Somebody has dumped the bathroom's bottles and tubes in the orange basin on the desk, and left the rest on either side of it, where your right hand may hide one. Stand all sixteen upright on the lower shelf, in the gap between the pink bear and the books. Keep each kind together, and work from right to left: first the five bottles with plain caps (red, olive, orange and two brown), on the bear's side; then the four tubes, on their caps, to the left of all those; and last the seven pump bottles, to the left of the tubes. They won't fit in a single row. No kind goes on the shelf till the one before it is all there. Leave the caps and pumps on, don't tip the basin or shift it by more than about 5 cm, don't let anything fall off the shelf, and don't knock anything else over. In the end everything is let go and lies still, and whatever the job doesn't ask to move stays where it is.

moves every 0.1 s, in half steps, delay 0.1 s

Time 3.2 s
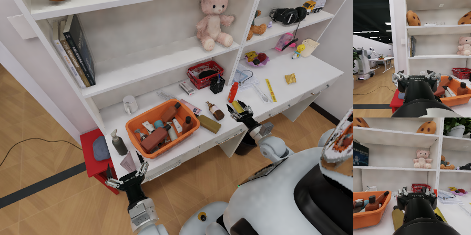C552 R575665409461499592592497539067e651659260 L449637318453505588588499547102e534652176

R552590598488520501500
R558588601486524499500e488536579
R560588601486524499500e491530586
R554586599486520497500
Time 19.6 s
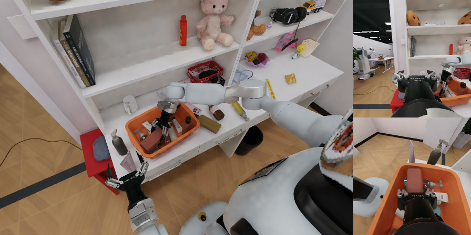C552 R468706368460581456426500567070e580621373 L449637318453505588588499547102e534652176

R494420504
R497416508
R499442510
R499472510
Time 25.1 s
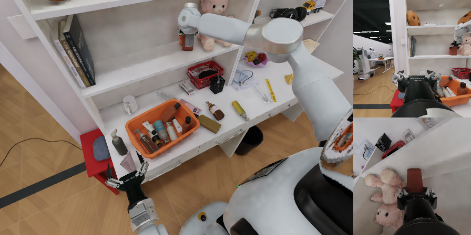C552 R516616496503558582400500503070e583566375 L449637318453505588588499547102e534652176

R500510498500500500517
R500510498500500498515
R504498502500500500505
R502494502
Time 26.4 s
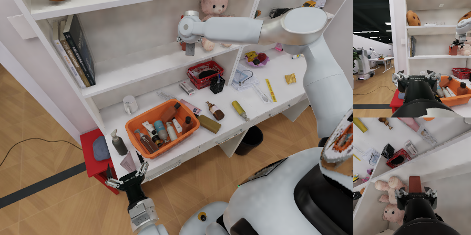C552 R516616475504558581400499505085e594557375 L449637318453505588588499547102e534652176

R487500359498494498510
R499542380492474479508
R514580405487456463500
R536616431481452458500e548494500
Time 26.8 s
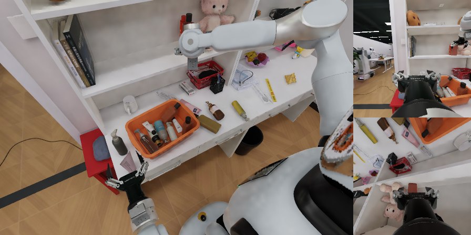C552 R515620450500560580401508493095e601552374 L449637318453505588588499547102e534652176

R539622443479454462500e546502504
R552620456476460468500
R552622456472464472500
R558624456470470476500
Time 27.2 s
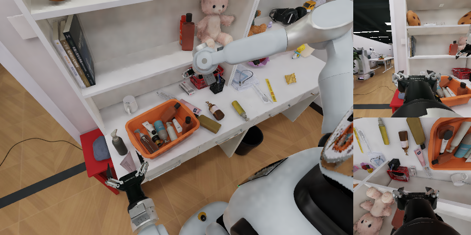C552 R522644438492573568413528459095e611554375 L449637318453505588588499547102e534652176

R558622454468474477500
R564620455466478479500e539544515
R564618453465478483500e535544513
R564616451463482487500
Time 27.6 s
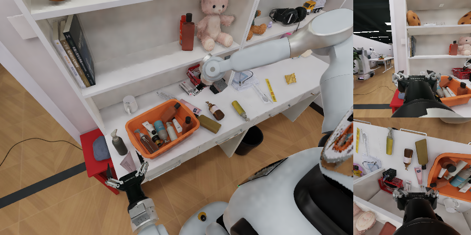C552 R533668429493588548428528437095e618560377 L449637318453505588588499547102e534652176

R568612451463486485500
R566610449461488487500
R565610443459488489500
R553602442461490491500e459498505
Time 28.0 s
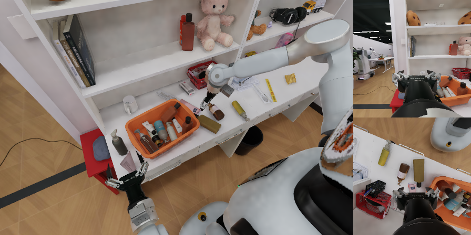C552 R543688418496597525438517424095e622567379 L449637318453505588588499547102e534652176

R541596441461492491500e420480502
R518550471481492492500
R510514501498498494500
hold
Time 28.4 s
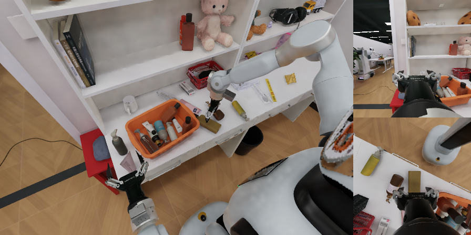C552 R552706407500600500442500419095e614567380 L449637318453505588588499547102e534652176

R494500498
R494500498
R496500498
hold
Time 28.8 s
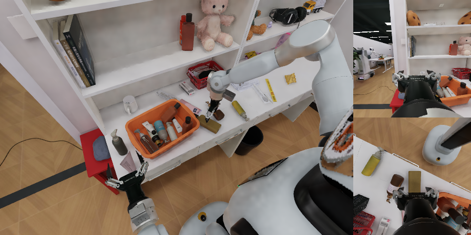C552 R552706407500600500442500419095e613567380 L449637318453505588588499547102e534652176

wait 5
R500522496
R503544492500502500500
R507556489
R507552492498502500500e454506500
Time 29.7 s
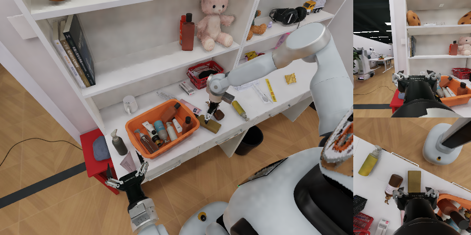C552 R552711406500600500442501419095e611569380 L449637318453505588588499547102e534652176

R504544498e446498498
R508536505
R504532504
R502534496e466510499
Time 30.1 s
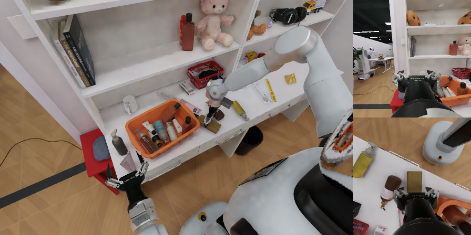C552 R552719406500600500441500419095e603570381 L449637318453505588588499547102e534652176

R500530498e460504497
R504524500
R504514502500502498460
R502508498500502500460
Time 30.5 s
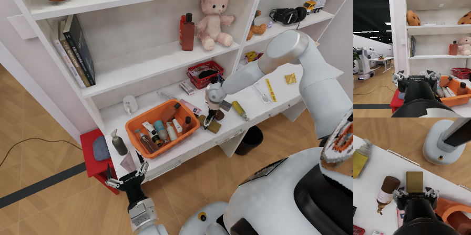C552 R552724406500600500441500419090e599572381 L449637318453505588588499547102e534652176

R500502500500500500460
R500502498498500500460
R500502498498500500460
R500502498500500500460
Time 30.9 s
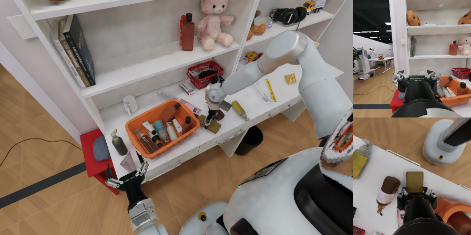C552 R552724406500600500441500419069e598572381 L449637318453505588588499547102e534652176

R502484498
R500466498
R500442502e495444484
R499430508e494434479
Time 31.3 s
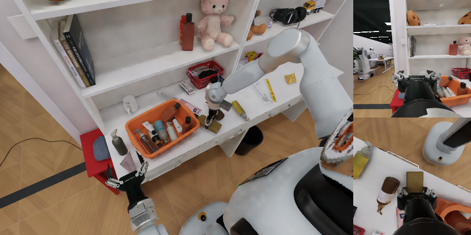C552 R552721404501600499441500419069e598570380 L449637318453505588588499547102e534652176

R499454508
R496482504
hold
hold
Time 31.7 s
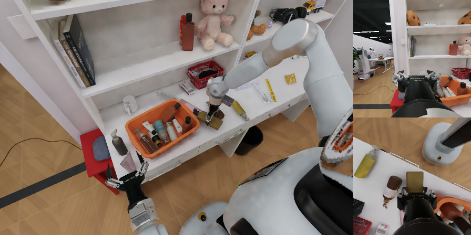C552 R552714406501600500441500419069e598562378 L449637318453505588588499547102e534652176

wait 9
R496470522513502509490
R493440544527504516490
R483410559541502519490
R477402562549498518490
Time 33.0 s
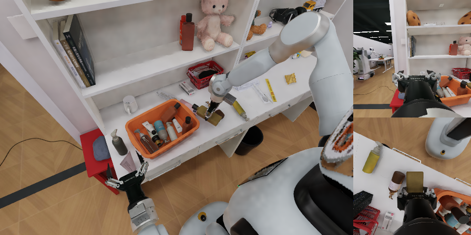C552 R550705413493599515440508420069e602556376 L449637318453505588588499547102e534652176

R463390557553498520490
R463386557552502522490
R464384553550506524490
R466384549548510526490
